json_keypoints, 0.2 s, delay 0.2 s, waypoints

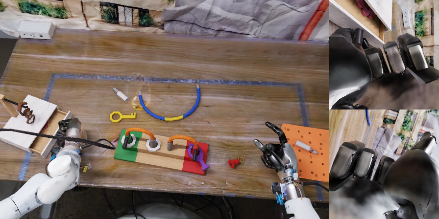R 477 -302 168, 56 80 22, -80 46 38, 94, tips -13 -112 245, -14 -225 244, 9 -146 145, 33 -145 138, 48 -147 128. L 497 392 24, 28 82 -50, 95 -32 0, 14, tips -33 157 229, -34 179 228, -13 155 133, 7 158 128, 24 168 121. Camera -8 -32 1105, 51 4 -86, 8 -100 0
{"right": {"points": [410.2, -398.5, 141.5, 523.0, -328.5, 145.8, 431.6, -276.5, 189.6], "thumb": [-12.8, -111.8, 244.8], "index": [-13.7, -225.4, 243.5], "middle": [9.0, -145.7, 144.6], "ring": [32.9, -145.4, 137.7], "little": [48.2, -147.3, 128.2]}, "left": {"points": [463.9, 293.8, 83.1, 513.4, 387.0, 23.6, 481.5, 397.9, 23.7], "thumb": [-33.5, 156.8, 228.7], "index": [-33.8, 179.2, 228.5], "middle": [-12.9, 155.2, 133.3], "ring": [7.2, 158.4, 128.1], "little": [23.7, 168.4, 120.8]}}

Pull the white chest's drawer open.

{"right": {"points": [409.6, -399.4, 142.2, 522.5, -329.4, 146.5, 431.0, -277.4, 190.3]}, "left": {"points": [448.6, 251.1, 83.7, 492.2, 345.9, 23.7, 473.3, 352.5, 23.7]}}
